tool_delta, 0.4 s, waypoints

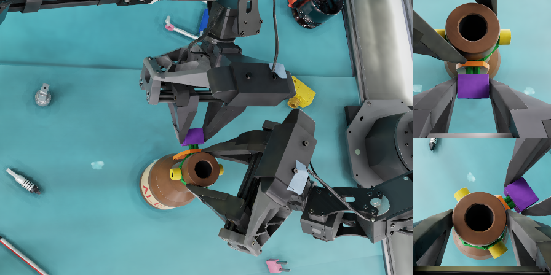R 210 533 94, -65 70 29, 41 0 91, 43. L 201 543 140, 6 75 -66, -99 -4 -13, 25. Camera 696, 36 90 23, 93 -37 0

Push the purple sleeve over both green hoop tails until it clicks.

R502502501500499501457 L503499502500500500475
